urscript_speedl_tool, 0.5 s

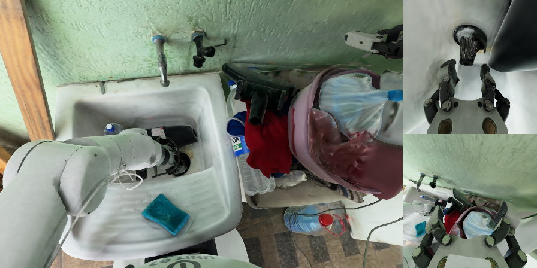R 320 322 297, -29 57 77, 93 -2 36, 120. L -6 895 177, 47 88 5, -21 5 98, 52. Camera 984, 8 95 30, 100 -8 0

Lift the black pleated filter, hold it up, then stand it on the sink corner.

speedl(in_tool([0.000, 0.000, 0.000, 0.00, 0.00, 0.00]), a=5) # right
rq_move(0) # right
speedl(in_tool([0.011, 0.000, 0.032, 0.00, 0.00, 0.00]), a=5) # left
rq_move(145) # left
